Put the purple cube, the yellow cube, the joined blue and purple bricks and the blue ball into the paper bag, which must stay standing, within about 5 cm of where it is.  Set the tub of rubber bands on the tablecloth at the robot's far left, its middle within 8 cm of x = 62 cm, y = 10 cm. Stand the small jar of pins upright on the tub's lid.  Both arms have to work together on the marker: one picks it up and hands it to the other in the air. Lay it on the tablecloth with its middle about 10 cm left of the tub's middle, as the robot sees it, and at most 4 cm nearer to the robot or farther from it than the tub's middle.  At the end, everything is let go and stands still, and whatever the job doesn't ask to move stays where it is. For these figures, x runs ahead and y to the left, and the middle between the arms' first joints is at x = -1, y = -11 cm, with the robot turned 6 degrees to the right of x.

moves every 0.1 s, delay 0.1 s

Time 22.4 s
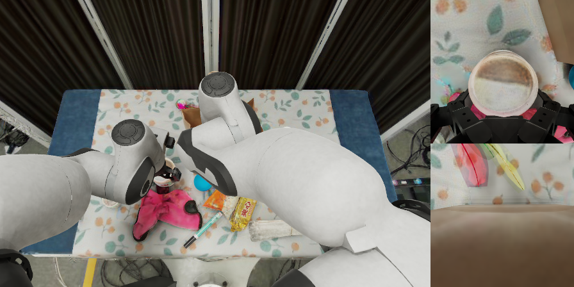C567 R503698336500600506599499514064e541570240 L457711312499600498596500473081e436561239

R500488500 L499489505
R500477500 L497478510
R501455499 L489465530
R502444498 L483462545
R502436498 L477474562
R502435498 L478487566
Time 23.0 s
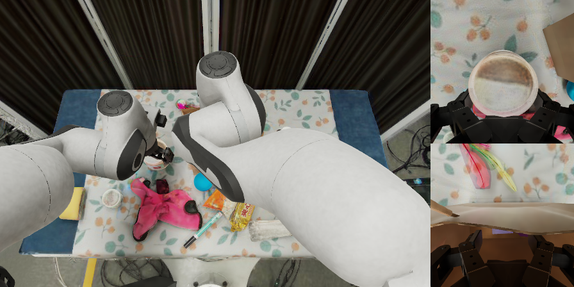C567 R504678336501600506599498514064e543565233 L451697326499600499596501474081e435561238

R501442499 L481510564
R501448499 L481522560
R501465500 L489529538
R500477500 L495528519
R499493500 L502519503
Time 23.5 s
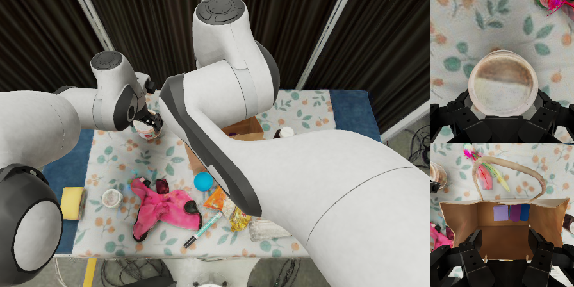C567 R505650336501600506599498514064e546560223 L442707353499600497596500473081e432572259

L502513502
L501505502
L501501502
L501498501501500500514
L501498500
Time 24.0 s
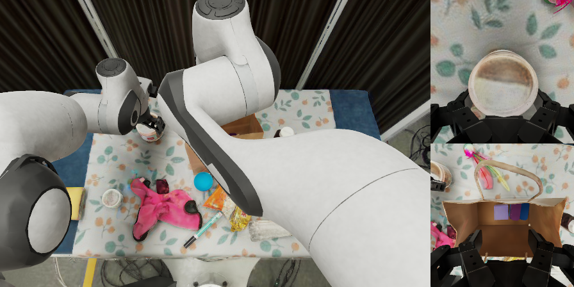C567 R505650335501600506599499514064e546560223 L442711354499600498596500473081e432575262

L501498500
L501498500
hold
hold
hold
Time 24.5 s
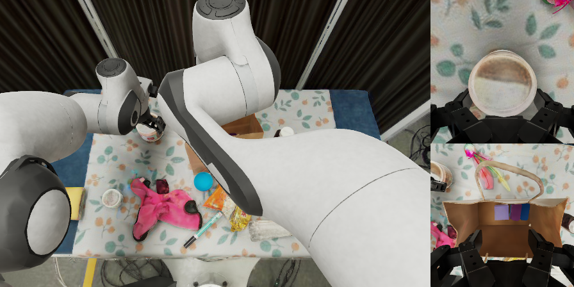C567 R505650335500600506599499514064e546560223 L442710354499600498596501473085e432574262

hold
R513495501501498501484
R525491501502497501484
R548486499505494503487 L499491493
R558484496507491503500 L497482486
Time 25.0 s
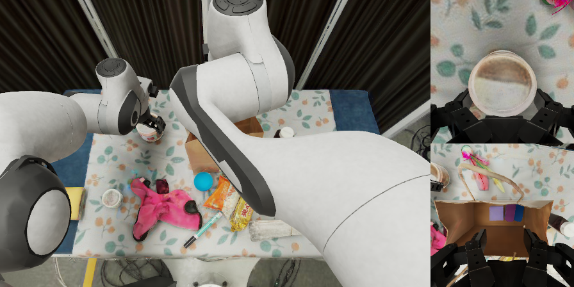C567 R515647336498600509598500520048e549559217 L442710353499600499596501473085e432572258

R562498482509489504500 L493463477499504500491
R558513469510487505500 L490452474499508500491
R534539458511486506500 L484458459500515499494
R517552456512486506500 L479472445500521499500
R493563464512486505500 L475492435500524499500
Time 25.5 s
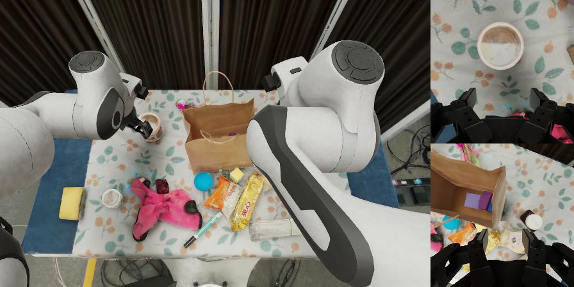C567 R539654324487596523592502540048e555555201 L436691339498600498590501457076e431562242

R485565472512487505500 L474497438500526500500
R477565481510488505500 L475508439500526500500
R474566485509489505500 L474515440501525499500
R473560491507491504500 L477524449501520499500
R472560490507492503500e455515556 L481527457501516500500
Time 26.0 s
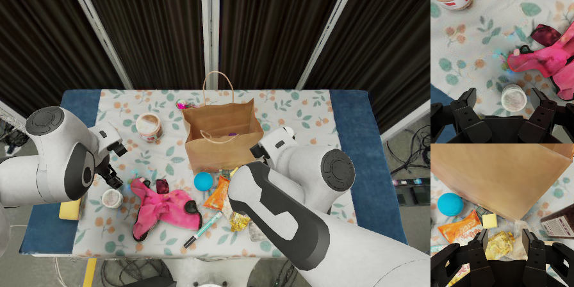C567 R529686312473590535581501559048e553557209 L421695303498600499559500419076e431556218

R477557489505495501500e457516549 L488522474500511500500
R478553488504497499500e459516544 L492516483500506500500
R481538491503498499500e470513531 L495506495500503500500
R489521495e482508517 L498502500
R498504501
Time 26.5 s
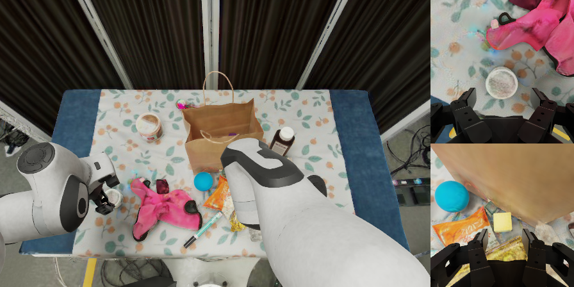C567 R522703308471589537578499563048e542561222 L418702295498600499550500413076e430556217

R502494504
R499497500
R498501497
R498500499
hold
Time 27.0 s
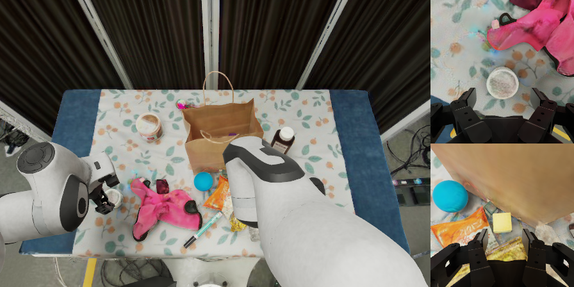C567 R523702309471588538578499563048e541561223 L418702295498600499550500413076e430556217

hold
hold
hold
R496508503 L499510500
R492516505500502500500 L499521500
R490524509 L499530500
